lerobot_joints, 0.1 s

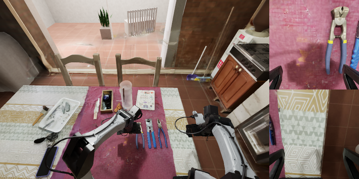R joints -18 71 60 -66 -4 -17, 233 -346 147, 24 0 -97, 0 -100 0, 98. L joints -41 102 80 -60 -4 -40, 278 61 101, 14 -3 -99, -1 -100 3, 97. Camera -47 29 855, 68 -2 -73, -4 -100 -1
{"right_j1.pos": -17.7, "right_j2.pos": 71.0, "right_j3.pos": 60.1, "right_j4.pos": -66.1, "right_j5.pos": -4.3, "right_j6.pos": -17.3, "right_grip.pos": 100, "left_j1.pos": -40.7, "left_j2.pos": 102.2, "left_j3.pos": 80.0, "left_j4.pos": -60.5, "left_j5.pos": -3.9, "left_j6.pos": -40.0, "left_grip.pos": 99}

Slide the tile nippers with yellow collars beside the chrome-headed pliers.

{"right_j1.pos": -17.7, "right_j2.pos": 71.0, "right_j3.pos": 60.1, "right_j4.pos": -66.1, "right_j5.pos": -4.3, "right_j6.pos": -17.3, "right_grip.pos": 100, "left_j1.pos": -37.8, "left_j2.pos": 94.4, "left_j3.pos": 73.6, "left_j4.pos": -59.5, "left_j5.pos": -6.5, "left_j6.pos": -37.1, "left_grip.pos": 100}
